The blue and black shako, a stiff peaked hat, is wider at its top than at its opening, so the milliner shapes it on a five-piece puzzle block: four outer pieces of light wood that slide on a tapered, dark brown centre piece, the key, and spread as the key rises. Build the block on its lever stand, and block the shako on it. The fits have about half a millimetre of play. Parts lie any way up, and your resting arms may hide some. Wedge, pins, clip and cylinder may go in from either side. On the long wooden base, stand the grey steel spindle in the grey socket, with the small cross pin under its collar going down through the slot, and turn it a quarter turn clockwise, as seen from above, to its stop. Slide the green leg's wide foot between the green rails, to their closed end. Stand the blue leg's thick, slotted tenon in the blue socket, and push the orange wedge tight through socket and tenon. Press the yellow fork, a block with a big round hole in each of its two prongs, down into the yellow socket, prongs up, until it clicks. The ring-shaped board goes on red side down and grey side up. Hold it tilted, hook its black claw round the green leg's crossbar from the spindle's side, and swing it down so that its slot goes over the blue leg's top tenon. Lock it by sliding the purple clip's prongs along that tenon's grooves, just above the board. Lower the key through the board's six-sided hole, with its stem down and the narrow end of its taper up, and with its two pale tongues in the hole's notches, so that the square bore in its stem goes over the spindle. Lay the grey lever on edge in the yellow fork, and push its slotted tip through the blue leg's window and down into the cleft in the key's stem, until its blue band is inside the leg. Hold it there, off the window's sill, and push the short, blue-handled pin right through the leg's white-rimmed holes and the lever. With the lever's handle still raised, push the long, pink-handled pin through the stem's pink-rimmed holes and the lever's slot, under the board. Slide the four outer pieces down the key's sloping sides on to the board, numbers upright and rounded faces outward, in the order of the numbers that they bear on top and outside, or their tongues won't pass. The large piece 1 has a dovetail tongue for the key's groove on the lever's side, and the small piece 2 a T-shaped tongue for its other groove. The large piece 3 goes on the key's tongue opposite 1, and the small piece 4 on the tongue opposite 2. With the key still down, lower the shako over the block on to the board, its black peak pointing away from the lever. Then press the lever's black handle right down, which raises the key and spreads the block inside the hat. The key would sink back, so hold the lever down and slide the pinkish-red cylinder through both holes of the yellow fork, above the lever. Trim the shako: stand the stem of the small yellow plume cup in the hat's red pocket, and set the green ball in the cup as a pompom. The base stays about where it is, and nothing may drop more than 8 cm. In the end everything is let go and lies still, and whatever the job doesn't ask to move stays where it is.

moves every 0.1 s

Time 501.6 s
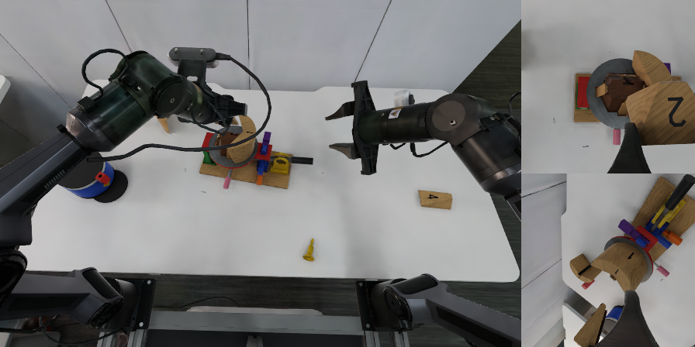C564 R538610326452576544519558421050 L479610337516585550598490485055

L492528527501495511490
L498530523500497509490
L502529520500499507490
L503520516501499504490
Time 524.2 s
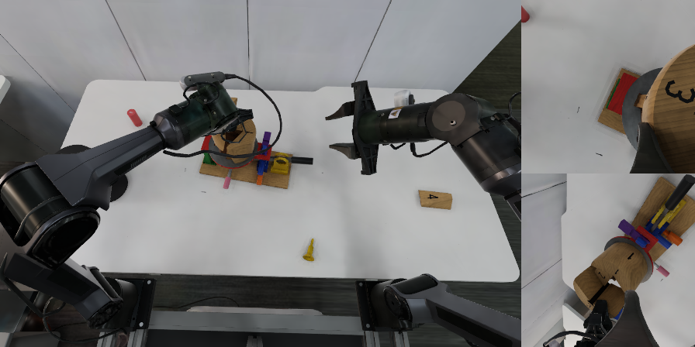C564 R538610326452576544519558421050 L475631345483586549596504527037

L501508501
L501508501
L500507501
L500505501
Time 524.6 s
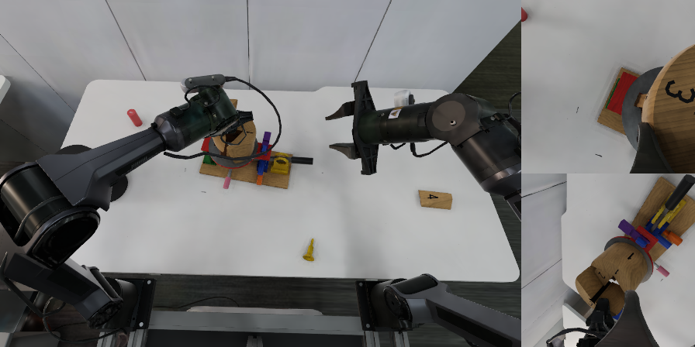C564 R538610326452576544519558421050 L475632345483586549596504526037

L500504501
L500503501
L500503501
L500503501
L501503501
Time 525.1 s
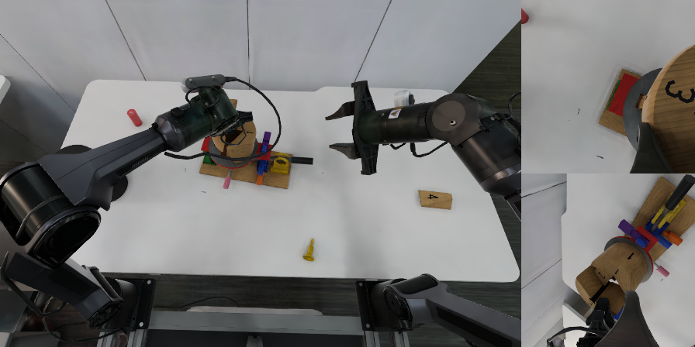C564 R538610326452576544519558421050 L474632345482585549596505526037

L501503500
hold
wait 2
L502500499
L502500499
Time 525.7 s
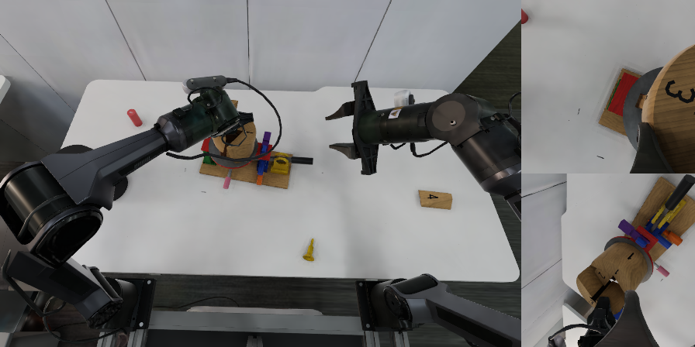C564 R538610326452576544519558421050 L475633345482585549597506525037

L502500499
L501500499
hold
hold
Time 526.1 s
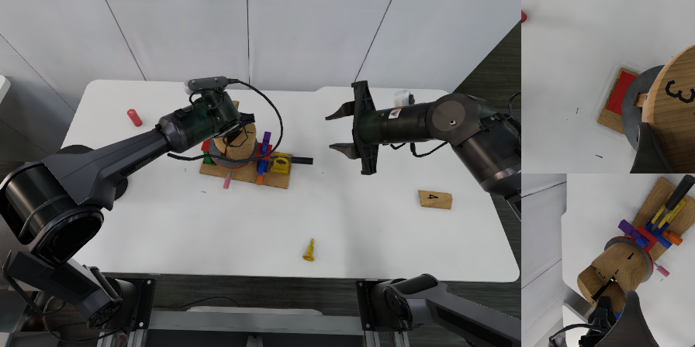C564 R538610326452576544519558421050 L475633345482585549597506525037

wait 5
L499499500
L498500501
L498500501
L498501501
L498501501
L498502501
L498503501
L498504501
L498505501
L498505502
L498505502
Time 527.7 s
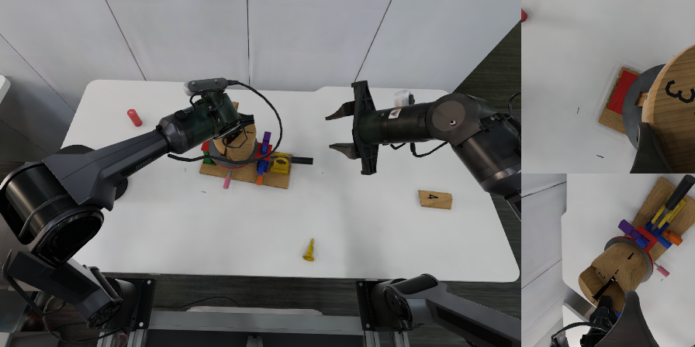C564 R538610326452576544519558421050 L475634344482585549597506525037

L499505502
L499505502
L499505501
L499504501
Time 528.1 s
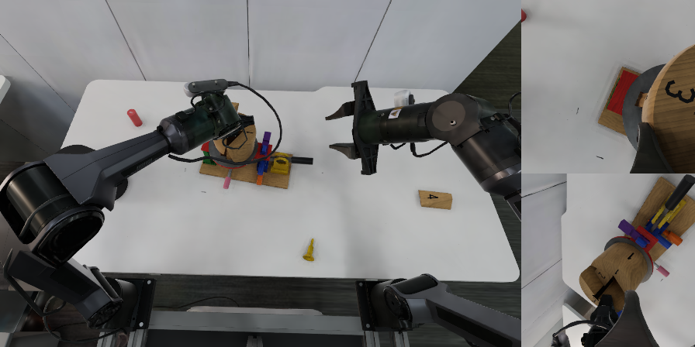C564 R538610326452576544519558421050 L475635344482585549597506525037

L499503501
L499502501
L499502501
L499502501
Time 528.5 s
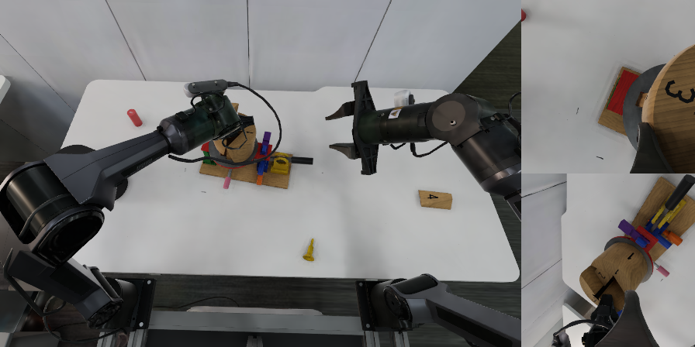C564 R538610326452576544519558421050 L475635344482585549597506525037

hold
hold
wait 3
L500503500
L499507501
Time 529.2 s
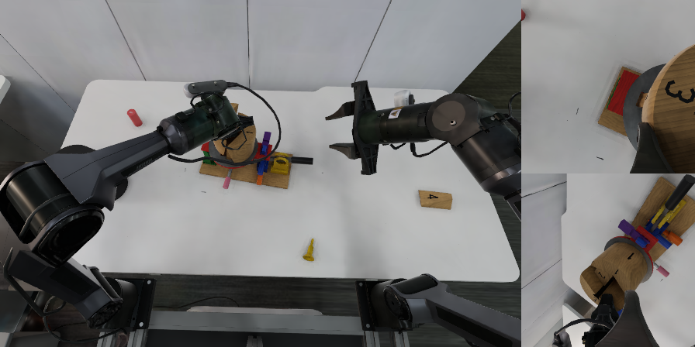C564 R538610326452576544519558421050 L475636345482585549597506525037

L499510501500499501490
L499510501
L499509501
L498508500
